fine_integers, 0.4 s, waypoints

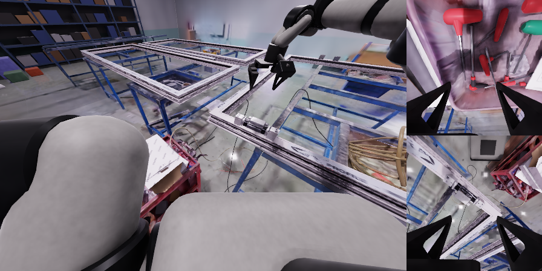R 523 -177 470, 1 0 -100, 0 100 0, 89. L 292 502 109, 3 1 -100, -64 77 -1, 89. Base. Camera 65 61 664, 70 0 -72, 0 -100 0
52302,-17683,47024,-24,31305,70,8948,29204,50188,10851,-10592,29235,-16,8939,0,0,0

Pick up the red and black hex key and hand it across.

52298,-17674,47041,-24,31303,74,8936,29553,49967,9685,-10591,29239,35,8939,-1,0,0
